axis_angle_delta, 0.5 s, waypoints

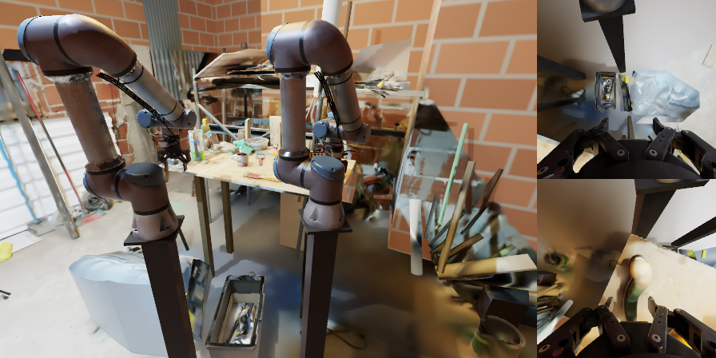R 316 -434 946, 0 0 -100, 15 99 0, 69. L 377 311 1002, 0 0 -100, 19 98 0, 87. Camera -806 -23 1443, 92 -9 -39, -10 -100 -1

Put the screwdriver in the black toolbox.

right position: 0.0 0.0 -1.4; rotation: -0.27 -0.21 0.94 0.1; gripper: 7.0
left position: -0.1 0.0 -0.1; rotation: 0.99 0.11 0.08 0.5; gripper: 8.7
